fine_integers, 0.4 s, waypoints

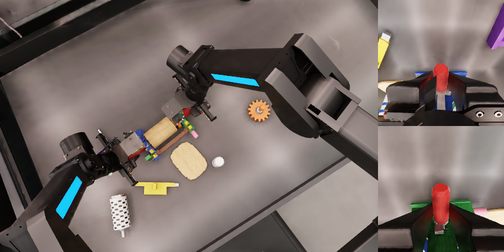R 459 -91 41, -7 26 -96, -100 -3 6, 23. L 448 126 34, 2 -50 -87, 100 3 0, 22. Camera 298 22 767, 16 -11 -98, -58 -81 -1
45933,-9106,4066,-21323,20866,3454,2280,44763,12628,3374,18972,19542,-5005,2238

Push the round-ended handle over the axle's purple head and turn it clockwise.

45762,-9123,4091,-21343,20864,3581,0,44759,12620,3370,18988,19524,-5023,0
